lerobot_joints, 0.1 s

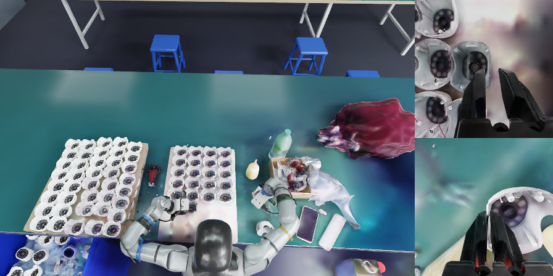R joints -85 -64 93 34 4 -37 65, 309 -239 53, 2 1 -100, 72 70 2, 4. L joints -31 89 -29 -23 -36 22 -60, 229 143 77, 9 -59 -81, -100 -3 -8, 15. Camera -121 16 1184, 57 3 -82, 4 -100 -1
{"right_j1.pos": -85.3, "right_j2.pos": -64.4, "right_j3.pos": 92.6, "right_j4.pos": 33.9, "right_j5.pos": 4.1, "right_j6.pos": -37.4, "right_j7.pos": 64.5, "right_grip.pos": 5, "left_j1.pos": -31.2, "left_j2.pos": 89.4, "left_j3.pos": -29.0, "left_j4.pos": -22.9, "left_j5.pos": -35.5, "left_j6.pos": 22.2, "left_j7.pos": -60.1, "left_grip.pos": 19}

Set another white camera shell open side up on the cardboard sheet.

{"right_j1.pos": -85.5, "right_j2.pos": -64.5, "right_j3.pos": 92.3, "right_j4.pos": 34.0, "right_j5.pos": 4.3, "right_j6.pos": -37.6, "right_j7.pos": 64.5, "right_grip.pos": 0, "left_j1.pos": -31.2, "left_j2.pos": 89.4, "left_j3.pos": -29.0, "left_j4.pos": -22.9, "left_j5.pos": -35.5, "left_j6.pos": 22.2, "left_j7.pos": -60.1, "left_grip.pos": 19}
